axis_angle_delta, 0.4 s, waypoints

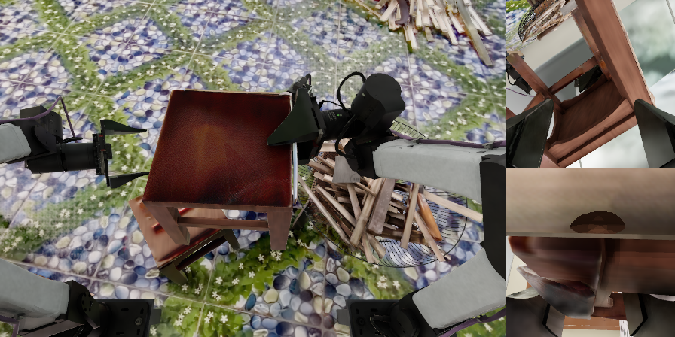R 274 -36 600, -15 99 2, -2 1 -100, 54. L 323 239 499, 33 -86 -40, 85 8 53, 87. Camera 23 4 986, 47 -1 -88, 0 -100 2

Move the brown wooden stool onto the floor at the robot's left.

right position: -0.1 0.0 0.4; rotation: 0.26 -0.92 0.30 0.9; gripper: 1.1
left position: -3.8 -1.2 7.1; rotation: -0.05 -1.00 0.03 34.5; gripper: 8.7
